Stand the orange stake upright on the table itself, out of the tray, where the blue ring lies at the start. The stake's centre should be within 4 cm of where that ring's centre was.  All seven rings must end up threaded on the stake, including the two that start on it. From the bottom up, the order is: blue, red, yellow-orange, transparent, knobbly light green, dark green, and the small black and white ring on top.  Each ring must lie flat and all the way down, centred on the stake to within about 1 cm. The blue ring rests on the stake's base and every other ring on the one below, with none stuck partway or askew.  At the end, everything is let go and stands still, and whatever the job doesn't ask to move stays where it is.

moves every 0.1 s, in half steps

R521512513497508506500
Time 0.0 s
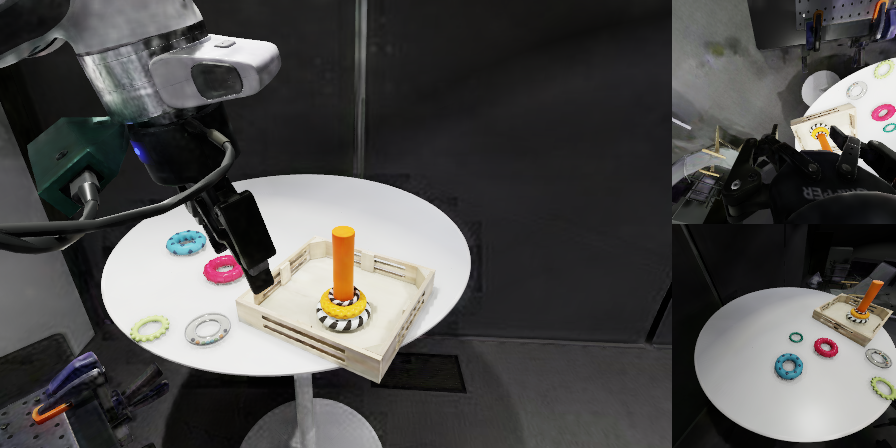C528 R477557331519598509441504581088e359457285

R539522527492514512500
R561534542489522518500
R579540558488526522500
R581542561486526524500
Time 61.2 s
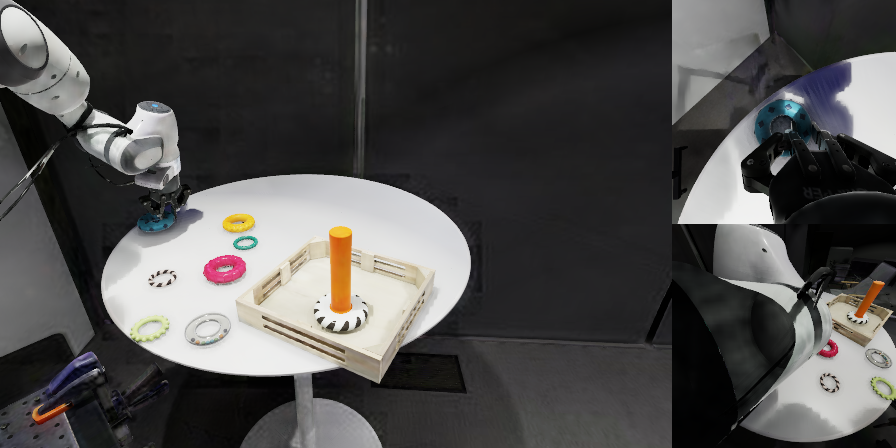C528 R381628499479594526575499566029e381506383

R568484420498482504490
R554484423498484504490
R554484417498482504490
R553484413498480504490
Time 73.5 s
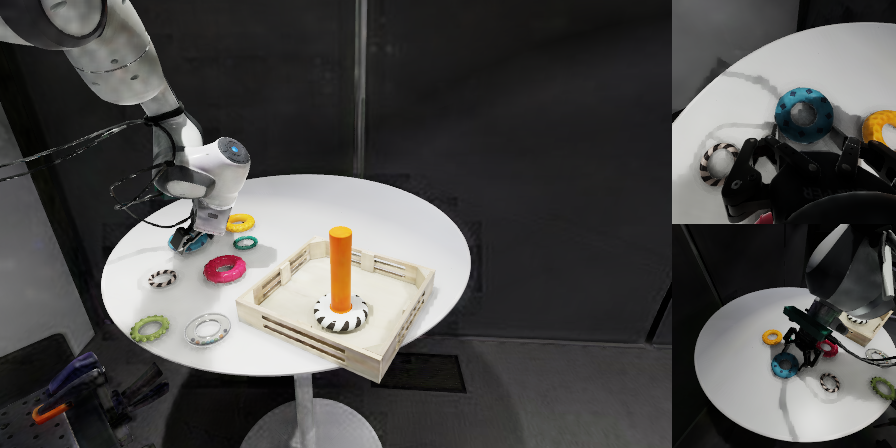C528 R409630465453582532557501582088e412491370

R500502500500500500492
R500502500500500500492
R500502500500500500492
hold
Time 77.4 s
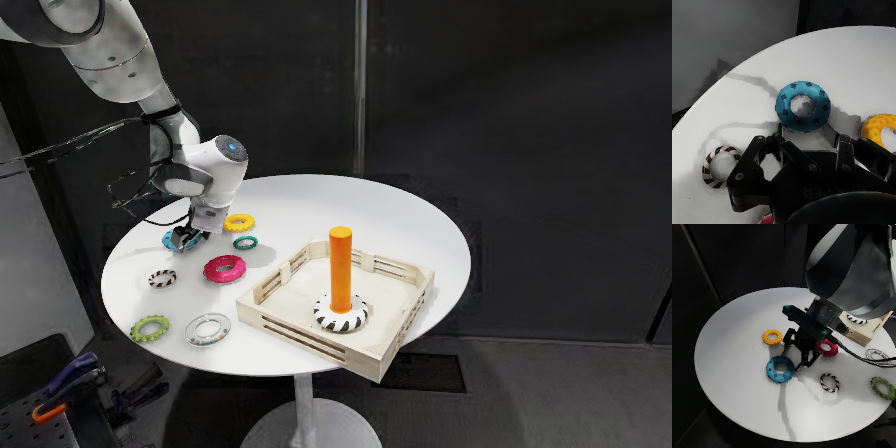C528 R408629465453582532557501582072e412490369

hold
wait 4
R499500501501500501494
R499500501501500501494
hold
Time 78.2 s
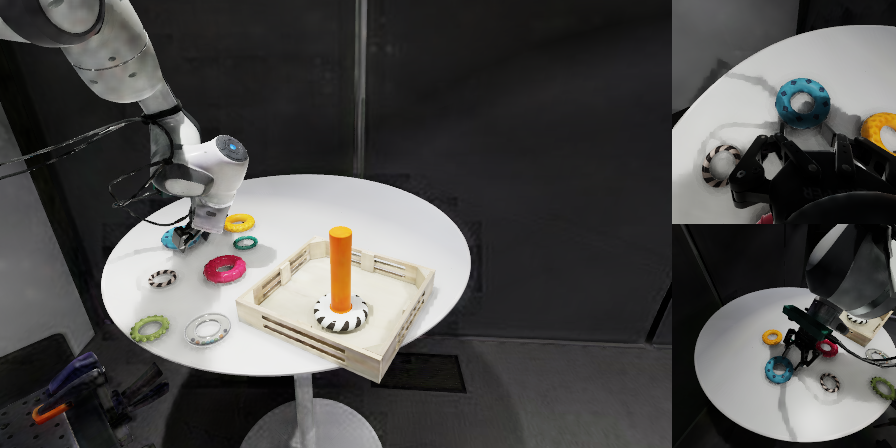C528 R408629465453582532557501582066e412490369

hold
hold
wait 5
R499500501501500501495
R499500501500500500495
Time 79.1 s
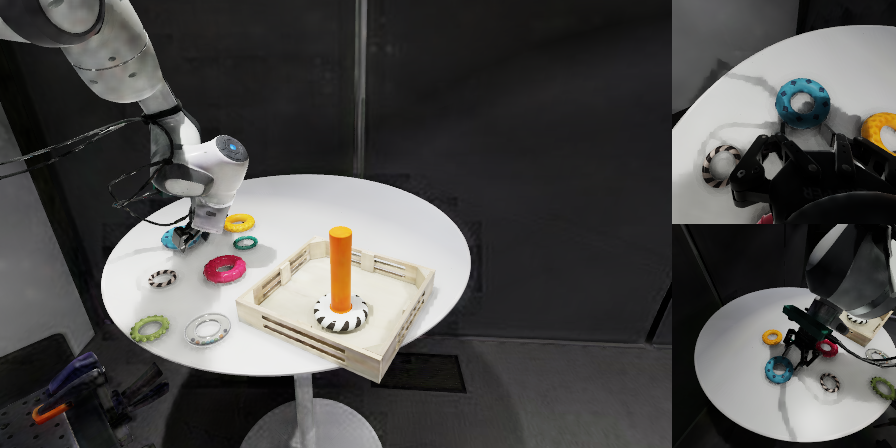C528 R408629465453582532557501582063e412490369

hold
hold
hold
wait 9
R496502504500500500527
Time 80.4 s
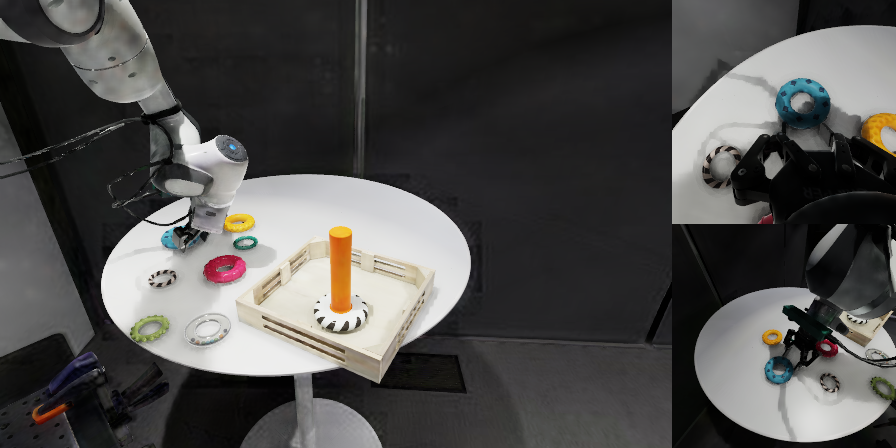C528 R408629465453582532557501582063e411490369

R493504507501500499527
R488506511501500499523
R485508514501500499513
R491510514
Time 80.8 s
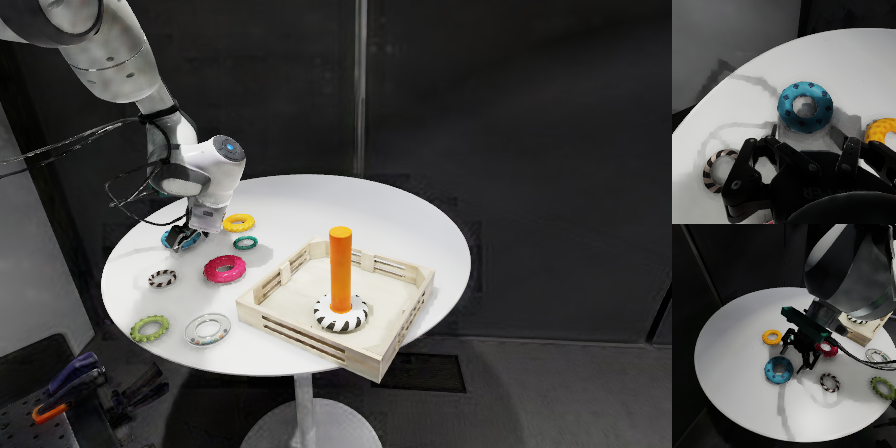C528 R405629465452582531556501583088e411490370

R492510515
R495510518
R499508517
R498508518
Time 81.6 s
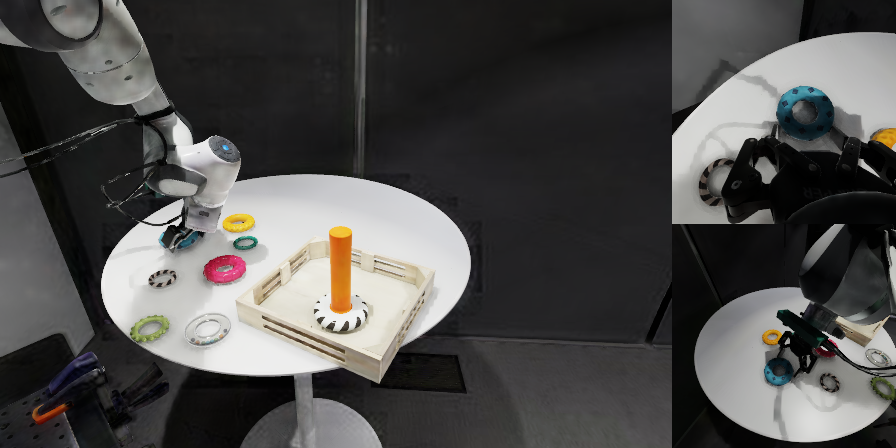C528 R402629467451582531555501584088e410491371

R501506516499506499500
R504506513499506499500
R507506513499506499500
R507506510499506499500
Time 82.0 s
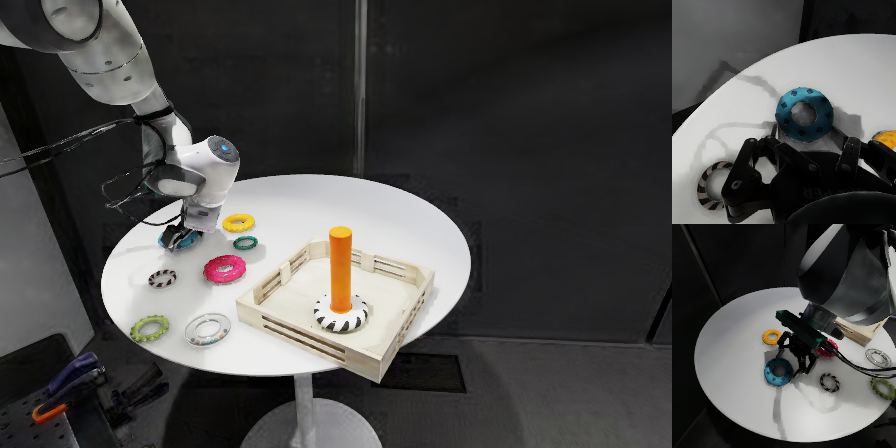C528 R401629468451581531555501584088e410492371

R507506510499506499500
R505506509499506499500
R504504507
R501502504
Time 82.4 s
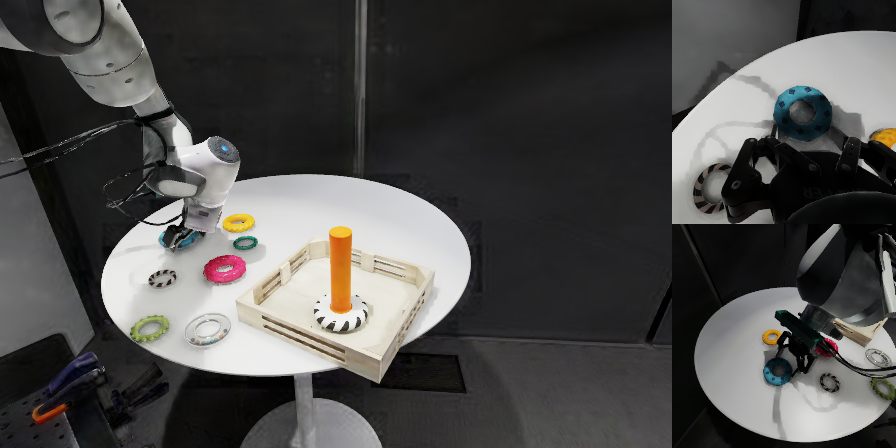C528 R402630469452582532557501582088e410492372

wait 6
R499500499
hold
R497500500
hold
R496500501
R496500501
R496500501
hold
hold
hold
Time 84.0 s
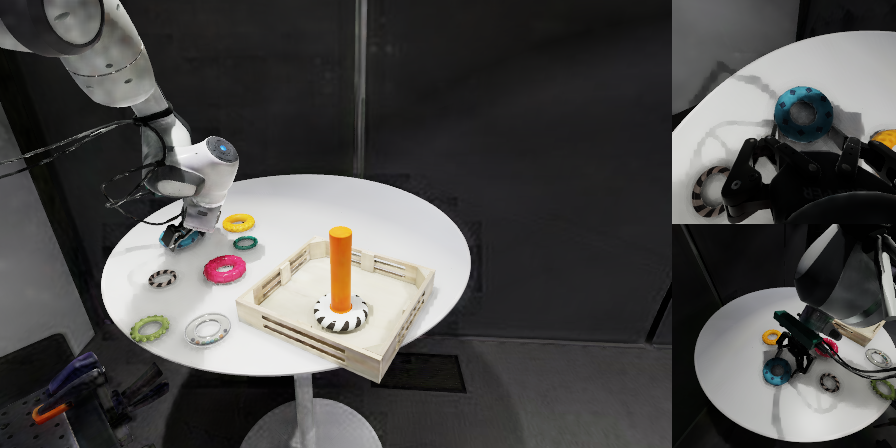C528 R402630469453582532557501582088e409493372

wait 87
R500500500500500500495
R500500500500500500495
hold
hold
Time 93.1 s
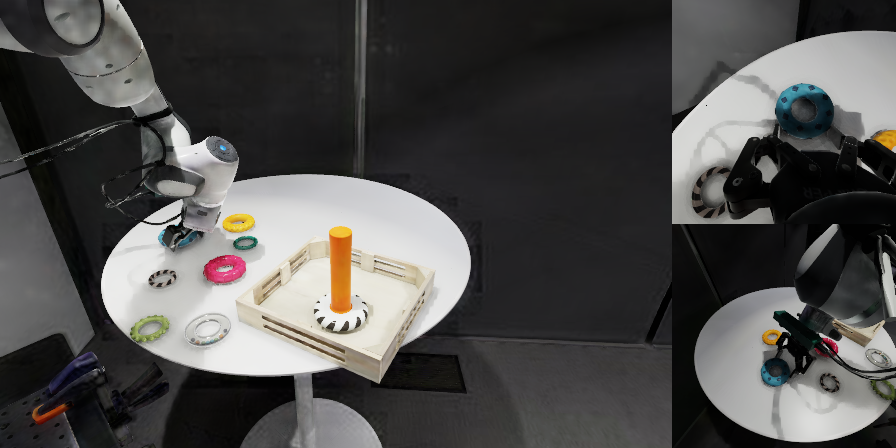C528 R402630469453582532557501582083e409493372

hold
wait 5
R512490492497500497500
R522480485495500491500
R524458494491500484500
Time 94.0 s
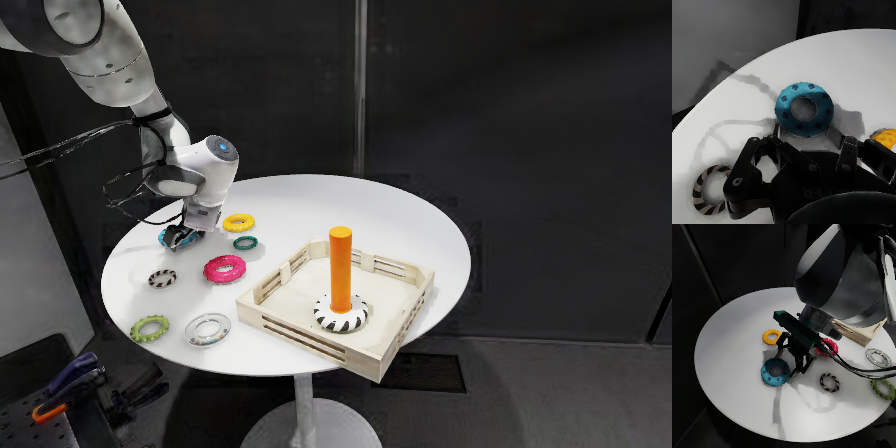C528 R403630469454583531557501582083e409492372

R523436504485500478500
R512432522484500477500
R497436532485500478500
R492450532488500484500
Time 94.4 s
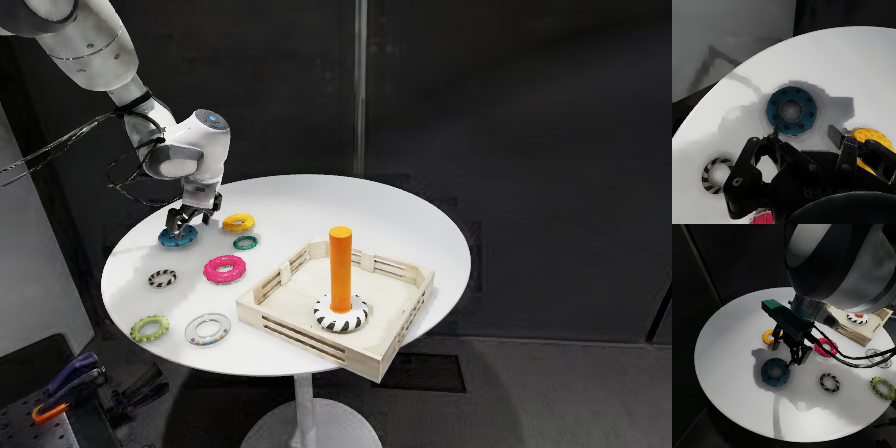C528 R405623474464590526557499582083e402489372

R495466524488500487500
R504478513489500491500
R508484509492498494487
R508488509493498496487
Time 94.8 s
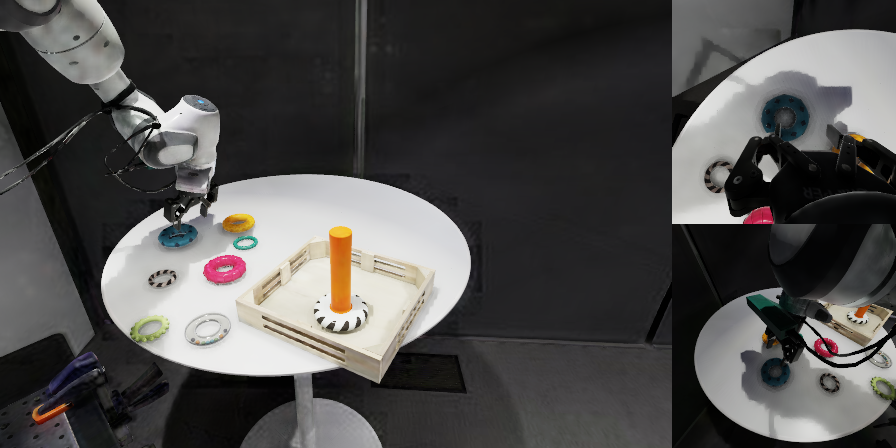C528 R404620477469592523558499582075e397489373

R507492510493498496491
R504494513492498497500
R501498516492500497500
R501500513493500498500
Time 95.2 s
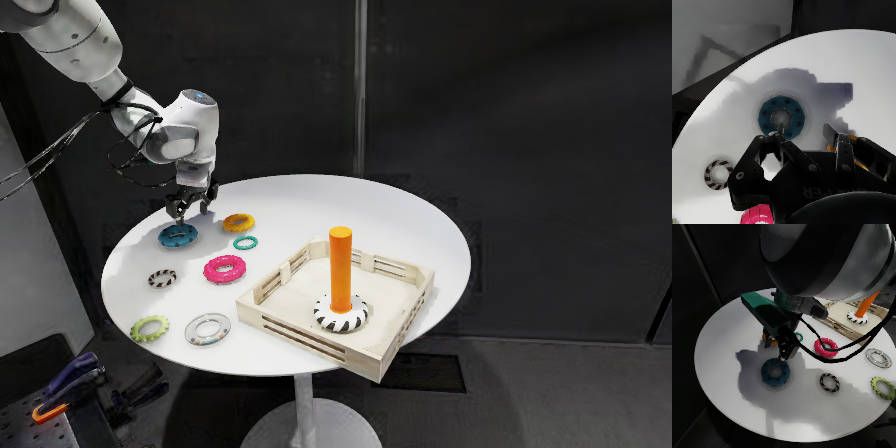C528 R404619479471593521558499582070e396489374

R503502509
R503502503
R504500499
R504500496
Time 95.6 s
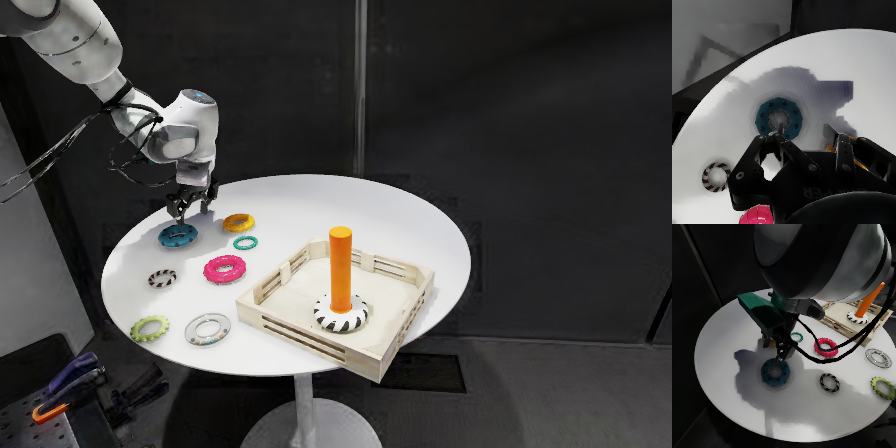C528 R404619481472594521558499581070e395490374

R504498496
hold
hold
hold
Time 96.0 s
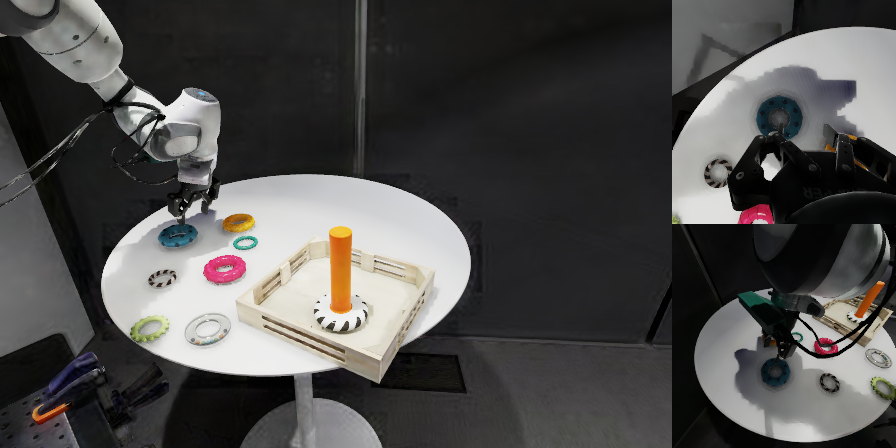C528 R405619480472594519557501582070e395491375

hold
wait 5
R496510504
R493522507
R488534508
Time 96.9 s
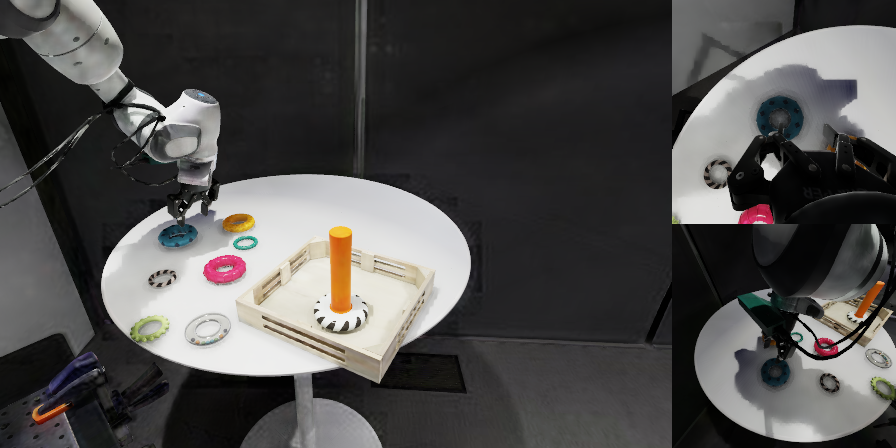C528 R404620480472594519557501582070e395491375

R487542509501500499500
R487544512
R488542517
R489530518
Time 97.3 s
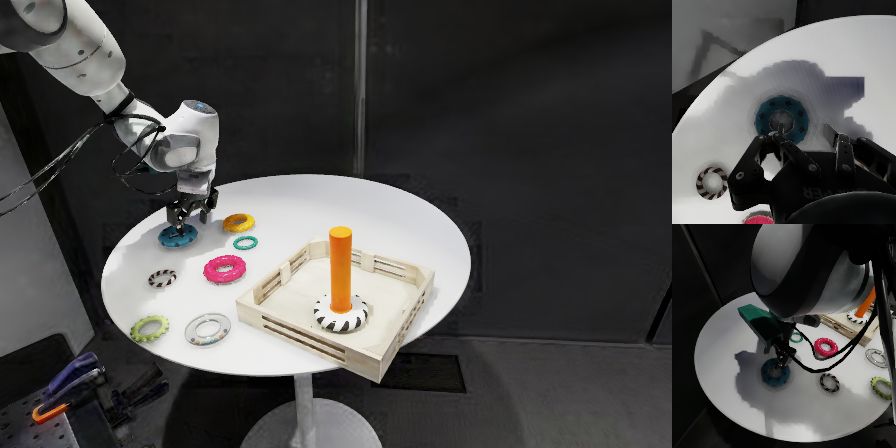C528 R403626480472594517557502582070e394495377

R494520517
R495510515
R497504514
R498502513
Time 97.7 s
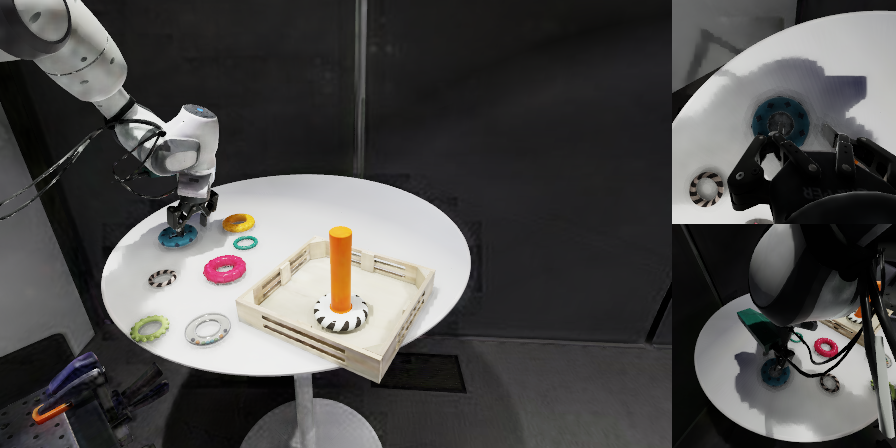C528 R402628481472594517556502583070e394497378

R497502511
R495502510504502499460
R497502508504502499460
R496502507503502500460
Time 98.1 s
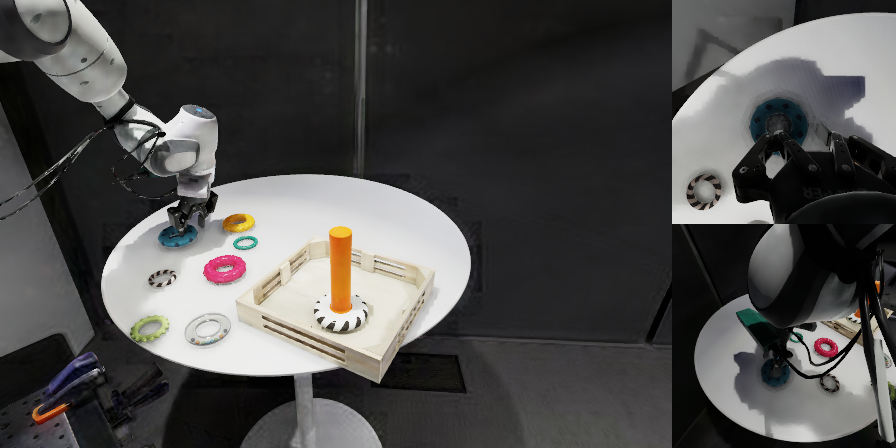C528 R402628482473594518557501582051e394497378

R498502504503502500460
R499500501501500501460
R500500500501500501464
R506472497501500501471
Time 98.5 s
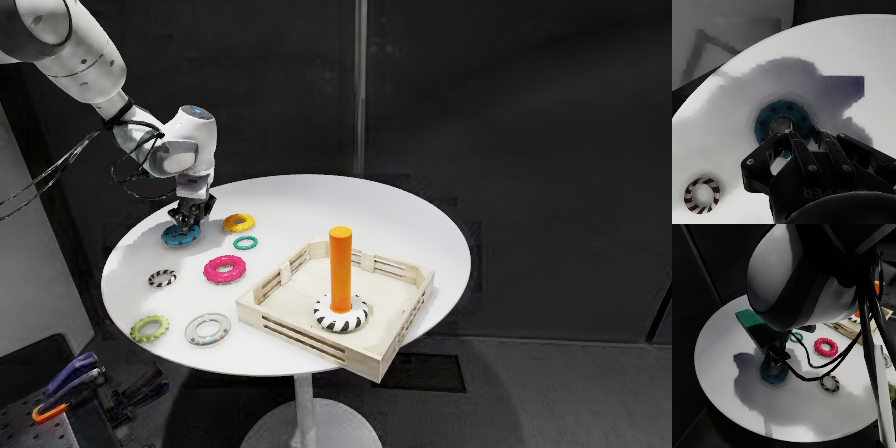C528 R402629482473594519557500582029e394497378

R513446496501500501471
R540440487501500501471
R565440475
R583448461
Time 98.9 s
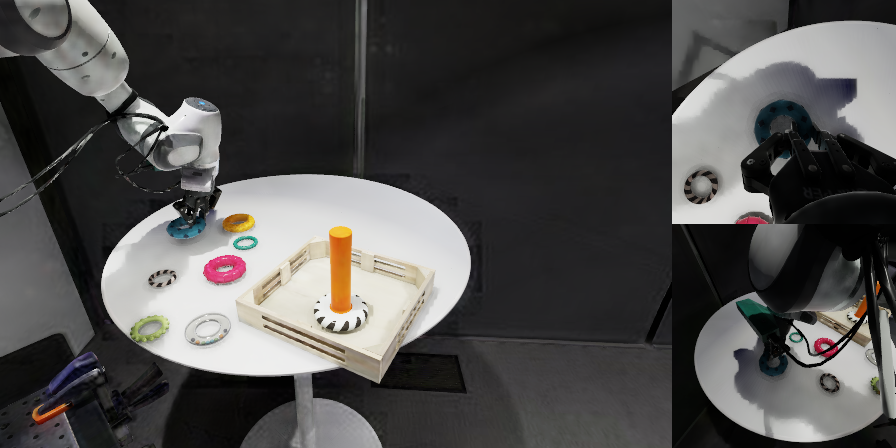C528 R407623484474594522559498581029e396495377

R568462456494496503490
R568470450494494503490
R570474449496492501490
R577474448496490501490
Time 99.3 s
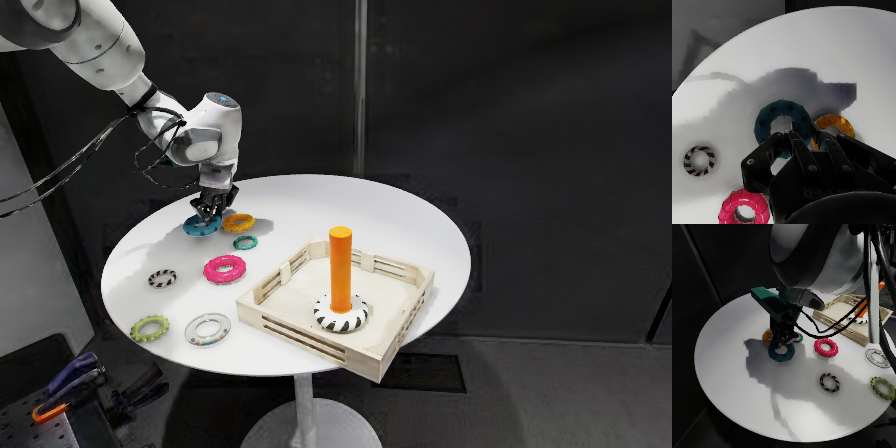C528 R419621481473594522560498580029e401494375

R561476451496490501490
R567474451496490501490
R570472452496492501490
R578470452496490501490
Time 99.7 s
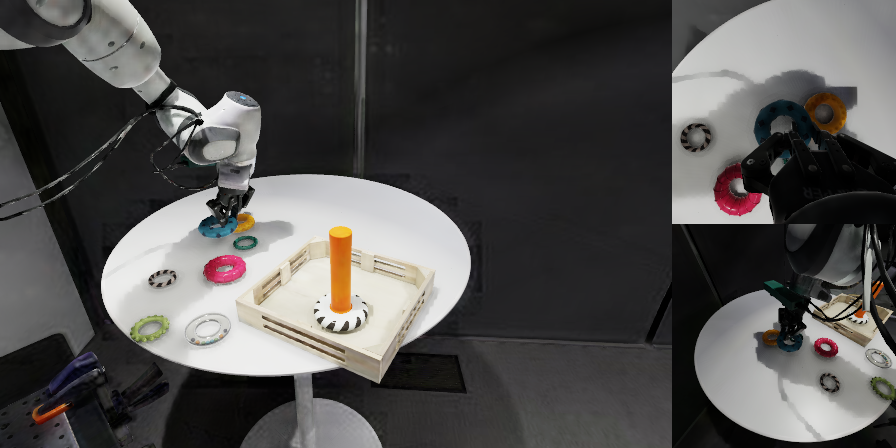C528 R430620477473594522560499580029e405493373

R564472457496490501490
R568472459497490500490
R572472460497490500490
R581472458497490500490
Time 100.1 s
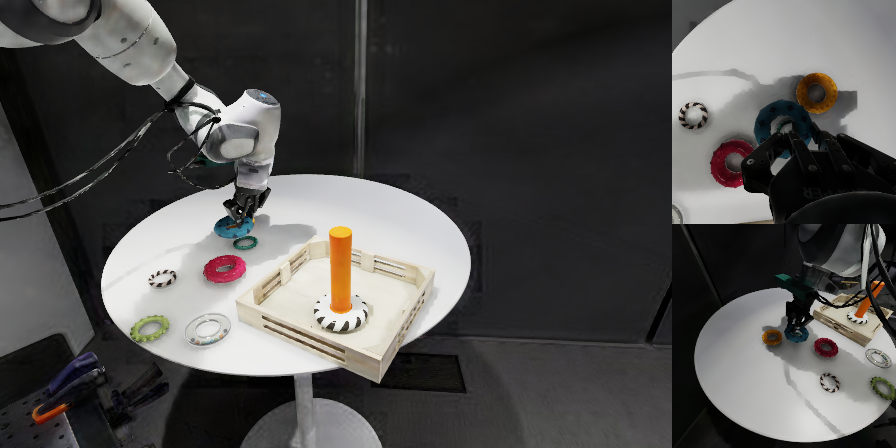C528 R442618473473594522560498580029e410492372

R565474464496490501490
R569474463496492501490
R572476463496490501490
R582478462497490500490
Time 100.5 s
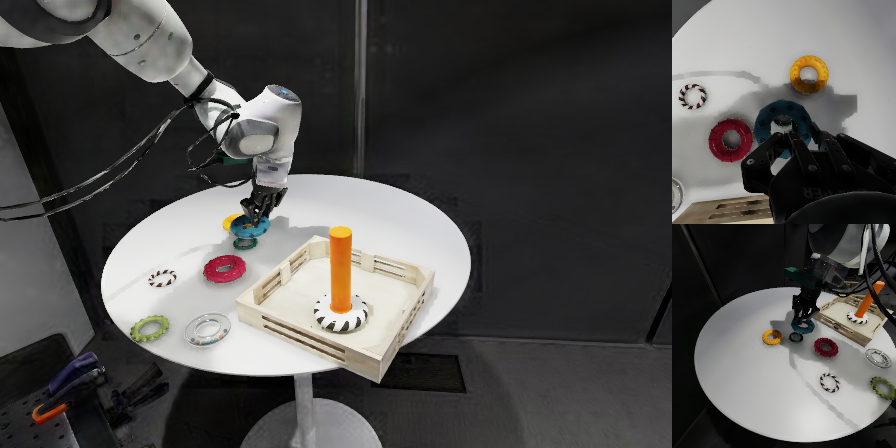C528 R453615469473594522560499580029e414492370

R568482467497490500490
R573484467496490501490
R576486467496490501490
R586488466496490501490
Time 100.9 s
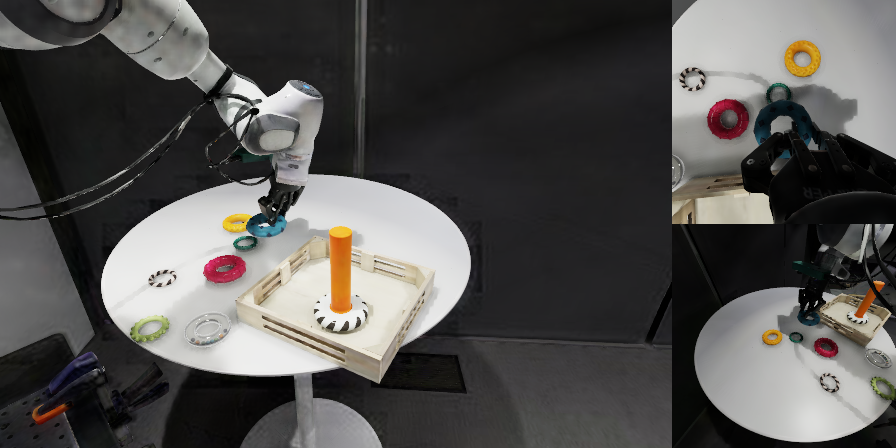C528 R464613465473594522560499580029e418493368

R572492471497492500490
R575492472497492500490
R578490469497490500490
R585488468496490501490
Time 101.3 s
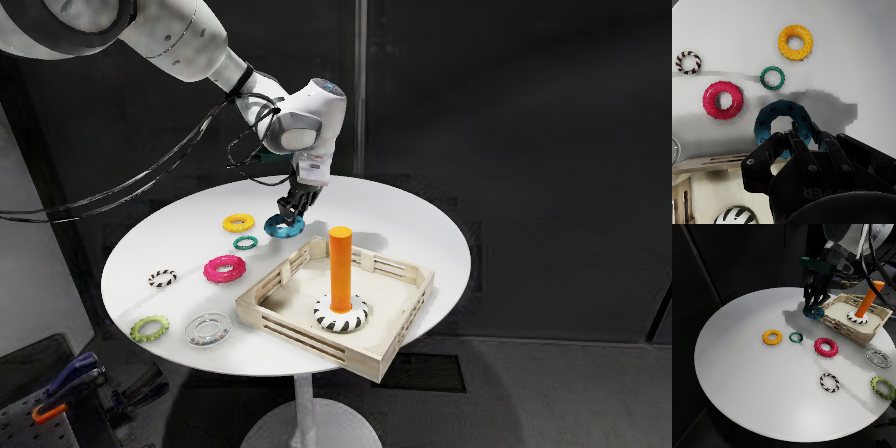C528 R475611462473594522560499580029e423496367

R572490471496490501490
R569492474496490501490
R560494477496490498490
R553496481496490498490
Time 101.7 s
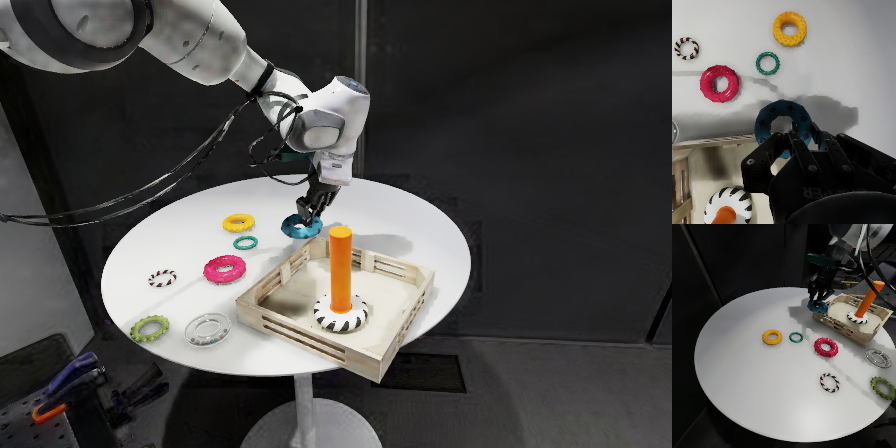C528 R485610459473594522560499580029e428499365

R546496482496490498490
R540494482496492501490
R532496481496492501490
R525500482496492501490
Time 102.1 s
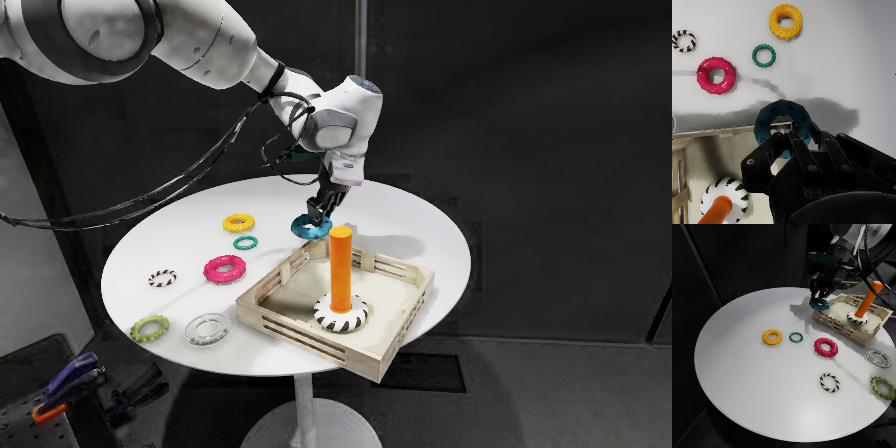C528 R490610458473594522560499580029e430502365

R520506484496490498490
R516512485496490498490
R513514485496490498490
R515514486496490498490
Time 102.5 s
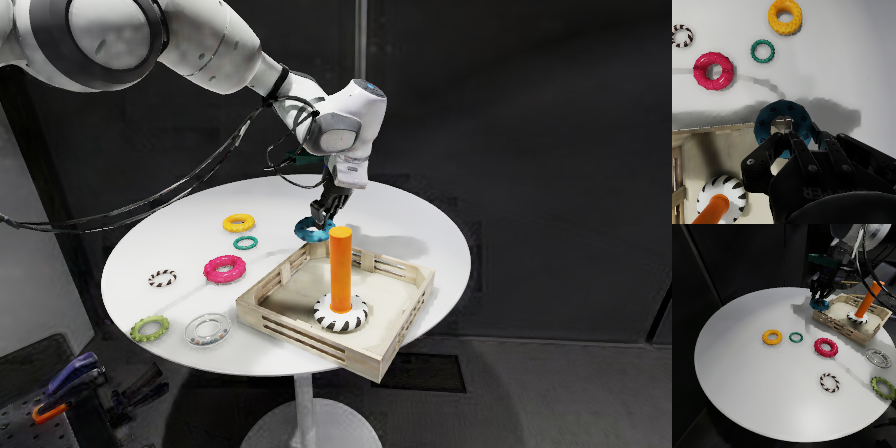C528 R492612457473594522560499580029e431504365

R513510485496492498490
R512504486497492500490
R509498486497492500490
R508496488497492500490
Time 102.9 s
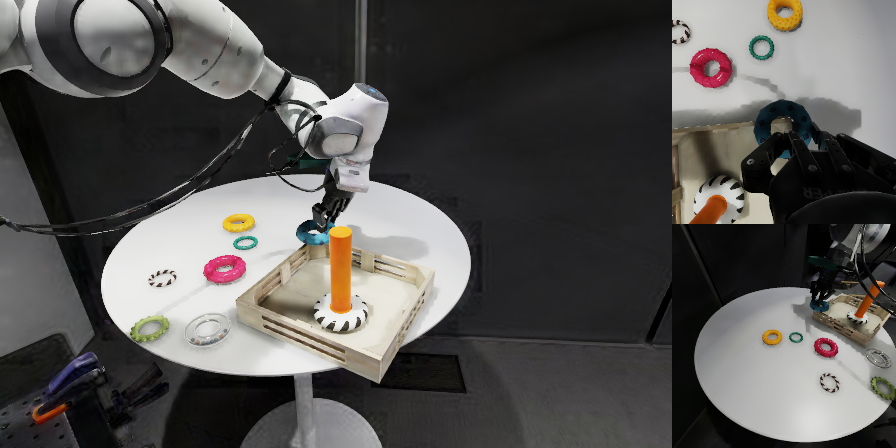C528 R493613457473594522560499580029e432505365

R506494489497492500490
R505496487497492500490
R503496489497492500490
R503498492497494500490
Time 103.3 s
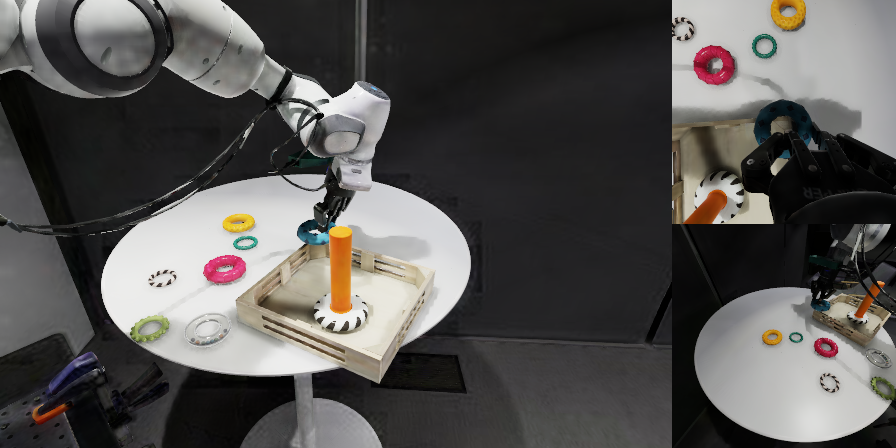C528 R493612456472594520558499582029e432505365

R502500496
hold
hold
hold
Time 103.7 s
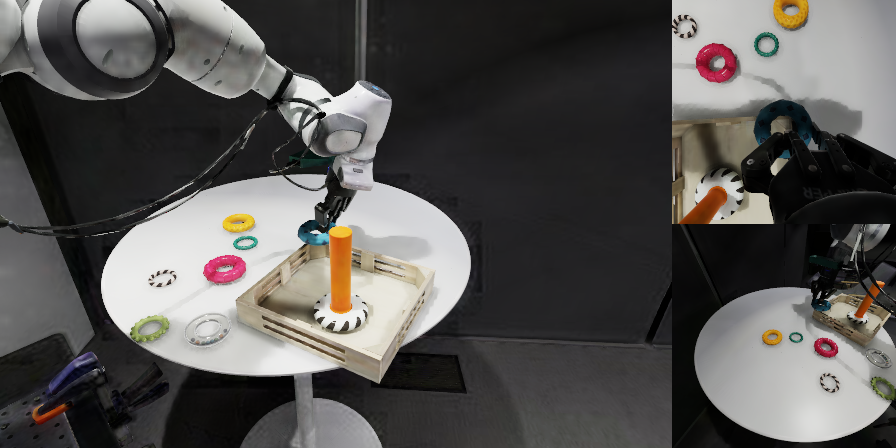C528 R494613456472594519557500582029e432506365

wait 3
R500504500
R500510497
R500512497
R501514499
R503514500
